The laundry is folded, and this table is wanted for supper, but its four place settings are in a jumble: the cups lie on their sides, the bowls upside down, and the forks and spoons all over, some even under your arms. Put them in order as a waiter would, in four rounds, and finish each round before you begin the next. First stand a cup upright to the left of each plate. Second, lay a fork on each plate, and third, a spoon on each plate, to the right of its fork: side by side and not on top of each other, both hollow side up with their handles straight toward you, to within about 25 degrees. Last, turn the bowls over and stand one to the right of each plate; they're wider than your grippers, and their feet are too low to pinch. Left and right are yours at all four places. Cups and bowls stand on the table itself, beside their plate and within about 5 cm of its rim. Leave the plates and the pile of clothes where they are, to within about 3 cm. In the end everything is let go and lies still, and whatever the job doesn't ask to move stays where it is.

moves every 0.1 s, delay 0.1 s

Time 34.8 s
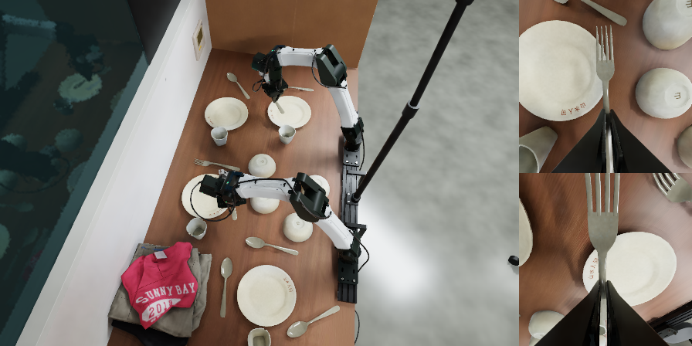C557 R521791532502600499585499552010 L473790408493593536597498524010

R560498476502429499491 L459498503496427501492
R549512480501440499491 L461495502501427505492
R539522485500450499491 L460492502505429508492
R523530492499466498491 L470504498505440508492
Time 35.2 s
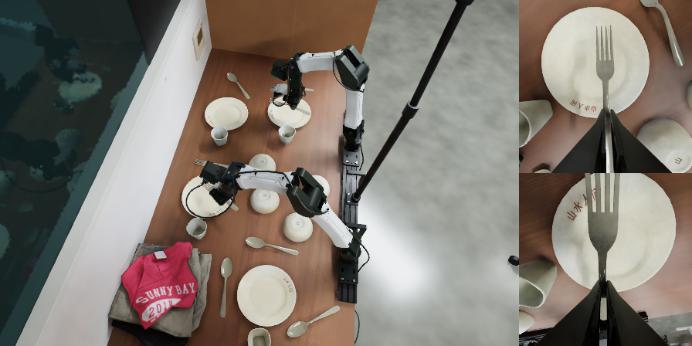C557 R540794523504600499538499593010 L462792411474594520562501578010

R514532496498479497491 L478517496505451507492
R504522501499488499491 L488525493503467504492
R503517501499494499491 L497532490500479500492
R503509501499496499491 L500526491499488499492
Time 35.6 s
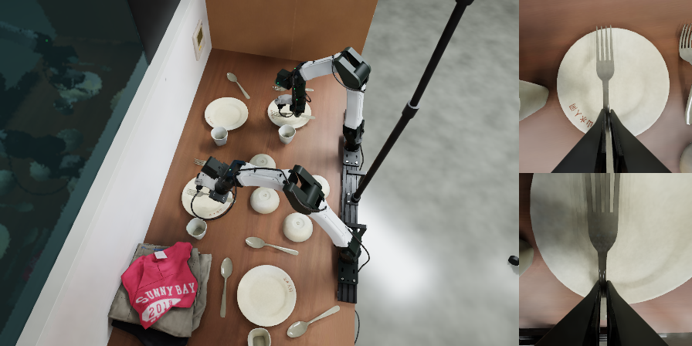C557 R544803521505600498517501599010 L456797413461592511523498597010

R502504502 L500518493498493500492
R501503503 L498507495499496501492
R501503502 L497502496499497502492
R501503502 L498501496499497502492
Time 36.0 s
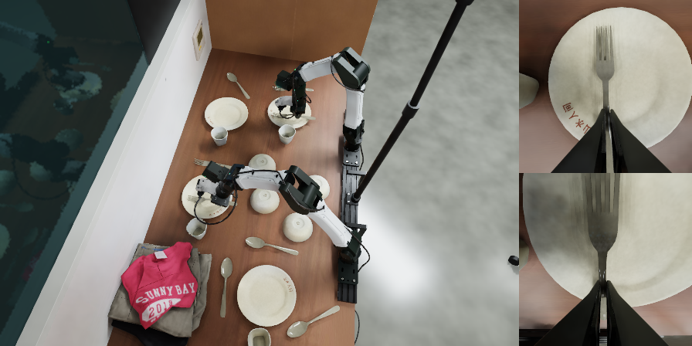C557 R545804520506600498515501599010 L456803411462592508517498598010

R501502502 L499501496498498502492
L499501496498498501492
L498500496
L498499497
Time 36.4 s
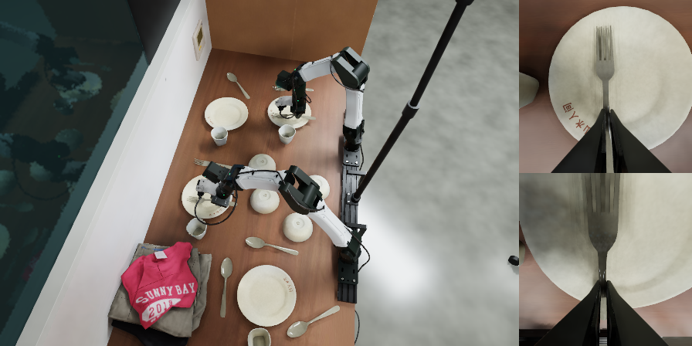C557 R545804521506600498514501599010 L456803411462592508517499599010

L498499498
hold
hold
hold
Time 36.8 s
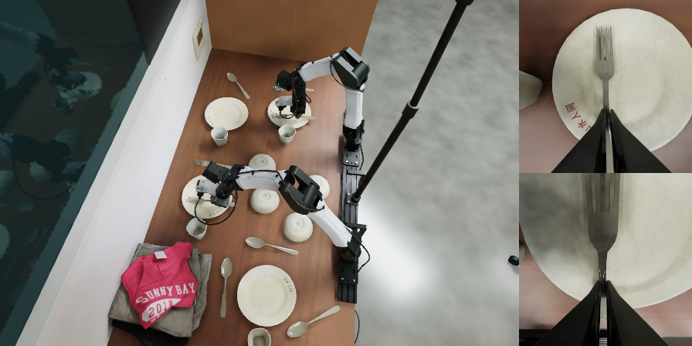C557 R545804521506600498514501599010 L456803410461592506515500599010

hold
R500500500500500500518 L500500500500500500519
R500499500500500500518 L500499500500500500519
R496493502502500502514 L499492501501500502513
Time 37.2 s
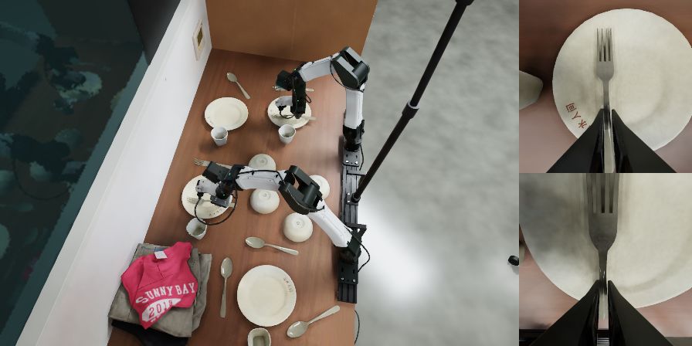C557 R545804521506600498514501599020 L456803410461592506515500599020

R492486505503500503500 L498484502502500503500
R490473507504500505500 L498466503502500505500
R487459510504500507500 L497448505503500506500
R485456521502500510500 L498437517503501509500
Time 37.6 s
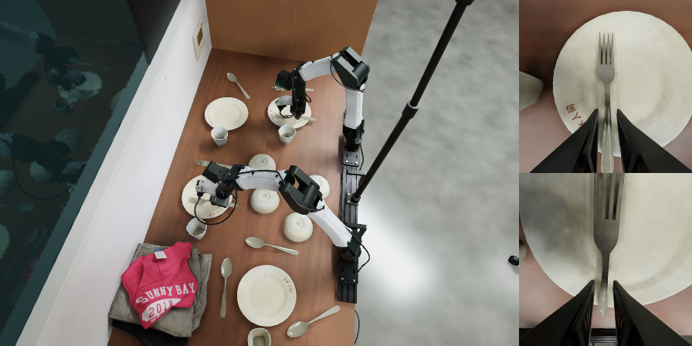C557 R545803521506600498514501599027 L456803410461592506515500599027

R483460532499499513500 L494428531505501514500
R485469552497497520509 L496443555504502516509
R484476566496494526509 L499465570503502516509
R493482576498490530505 L505478581503501517505
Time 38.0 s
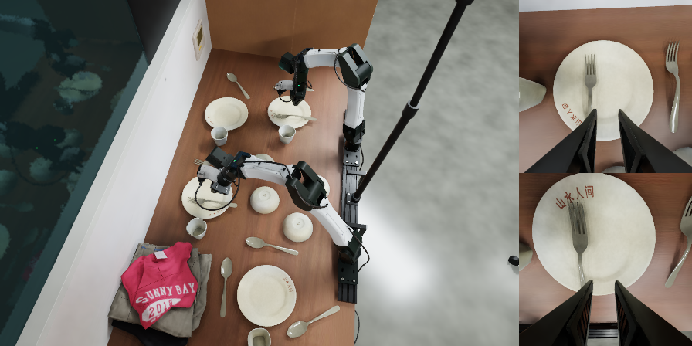C557 R543792536494600499518502598033 L456790422452588509518500598033

R497483580502487532500 L508490583503500516500
R503487570506486530500 L512505567502498512500
R505493561508486528500 L510510553503497511500
R502503536506487521500 L504514528502496508500
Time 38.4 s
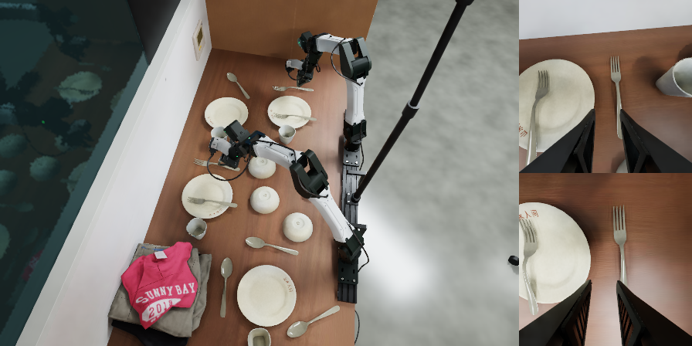C557 R548791563468595502514503599035 L462789451440579515524500597036

R498510521504489516500 L500516511501496505500
R492506507502491511500 L498512500499496502500
R490505498500494508500 L499512495498497500500
R491501495499496506500 L500510495
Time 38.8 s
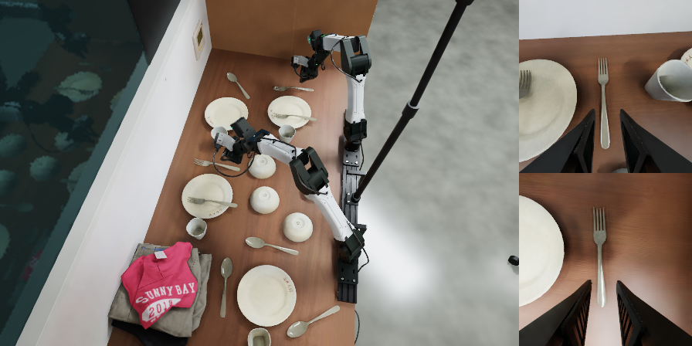C557 R550795572456590504507499600035 L462792457435574515521499598036

R492500495498497504500 L500507496
R493498496498498504500 L500507497
R493498496498498504500 L500506497
R493498496498498504500 L500506497
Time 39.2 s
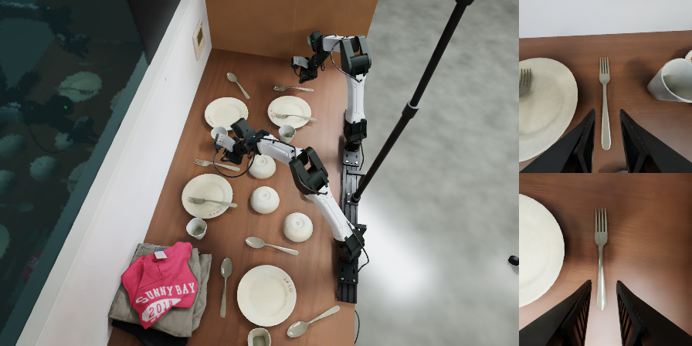C557 R550795572455589503505499600035 L462793456435574514520499598036

R493498497498499504500 L500505498
R494498497499499503500 L500503498
R496498498 L500502499
R497498499
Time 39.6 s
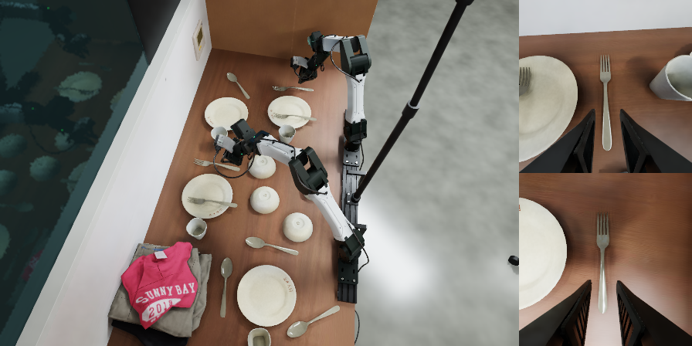C557 R549795571452588502504500600035 L462795456435575513520500598036

R498499499
hold
hold
R499504500 L497502501
R498509500 L494505503501500501500
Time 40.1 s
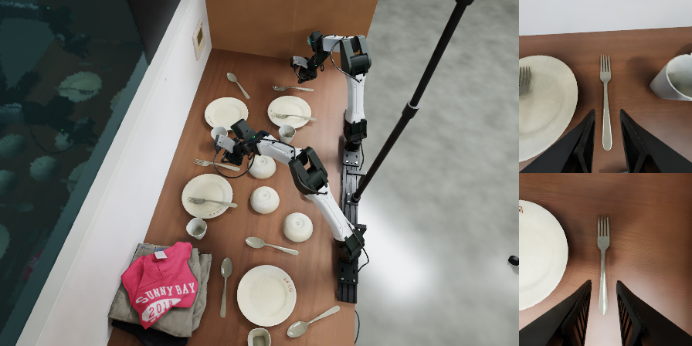C557 R548795571452588502504500600035 L463795456435575513520500598036

R496521500 L490514505
R494532499 L486519507
R493536496 L486521506
R493533494497499498500 L486519504
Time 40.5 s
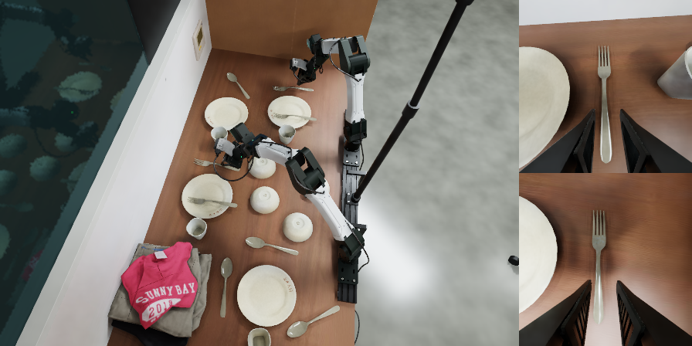C557 R547801573451587504504498600035 L462803457436576512520501598036

R494521495 L488507503502501501500
R496513496 L491499503
R498507497 L493495504
R498505498 L494495504
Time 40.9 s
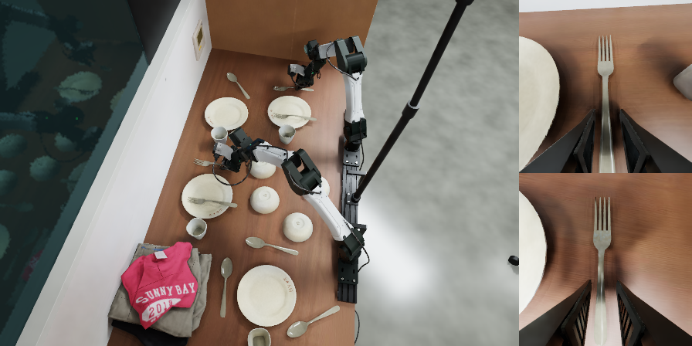C557 R546807572451587502503499600035 L460809457435575512519501598036

R498505498 L494495504
R498504498 L494494504
R499504498 L494494504
R500503499 L494495504
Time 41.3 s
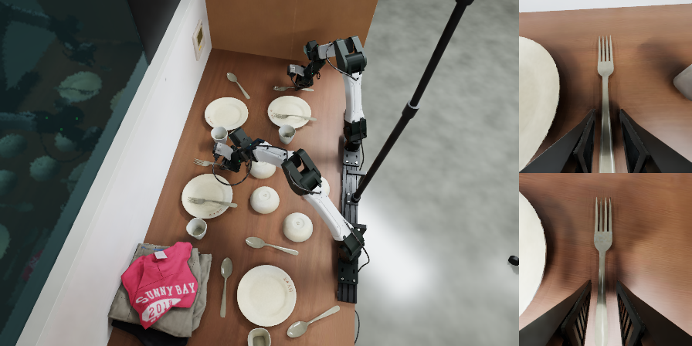C557 R545807571451587501503500600035 L460809457435575512519501598036

R501502500 L496495503
R501502500 L498495503
L499495503
L500496503
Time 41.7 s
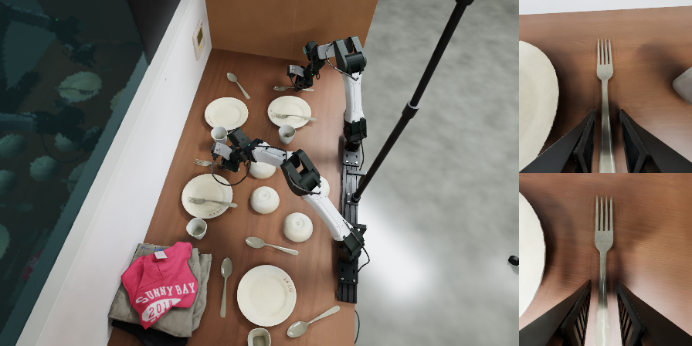C557 R545808571452588501503500600035 L458808457435575514520500598036

L500498501
hold
hold
R500499500500500501465 L501499500500500500465
R500499500500500501465 L501498500500500500465
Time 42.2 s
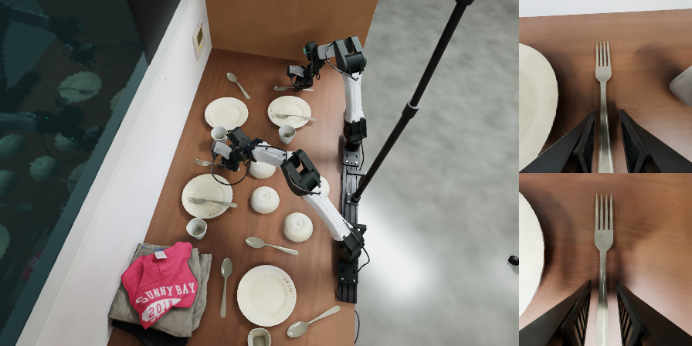C557 R545808571452588502503500600024 L458808458435575514521499598024

R500499500500500501487 L501499500500500500488
R500499500500500500491 L501499500500500500491
R500498500500500501491 L500498501500500500491
R500497501501500501491 L500497501500500501491
R498480507504500502491 L496473504503500503491
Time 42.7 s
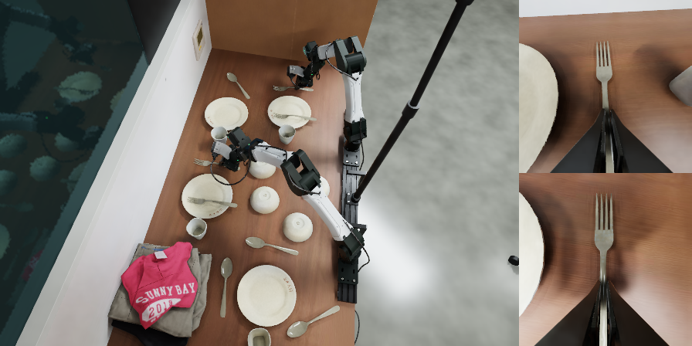C557 R545808571452588502503500600010 L458808458435575514521500598011

R495462512507500503491 L492451507506500506491
R491450511507500503491 L491437503506500506491
R487437511508500503491 L491426499505500506491
R469439507507501502491 L484417482504499505491
